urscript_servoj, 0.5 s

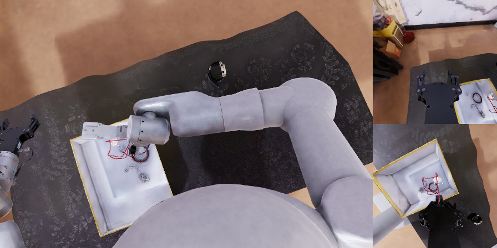R joints 52 10 -89 -89 79 65 -29, 319 98 196, 13 26 -96, 92 -39 2, 5. L joints 17 33 -12 -104 -26 39 -16, 456 365 265, 78 -15 -60, -17 -99 2, 69. Camera 142 -6 1194, 17 -6 -98, -32 -95 0
servoj([0.9070, 0.1772, -1.5523, -1.5499, 1.3826, 1.1292, -0.5093]) # right
rq_move(238) # right
servoj([0.2914, 0.5789, -0.2114, -1.8181, -0.4583, 0.6740, -0.2820]) # left
rq_move(0) # left

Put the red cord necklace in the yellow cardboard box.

servoj([0.8798, 0.0133, -1.6476, -1.3466, 1.4302, 0.9575, -0.5557]) # right
rq_move(255) # right
